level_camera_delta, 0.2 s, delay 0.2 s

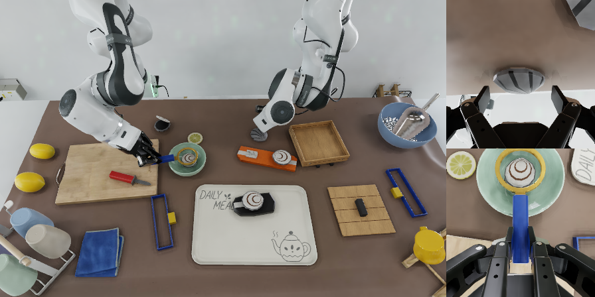R -216 805 535, 48 87 11, 24 -1 -97, 20. L 216 871 822, 10 71 70, -99 0 15, 88. Camera 891, 1 81 58, 100 -1 0

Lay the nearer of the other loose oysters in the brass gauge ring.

R500500500500500500480 L501504498501501500500
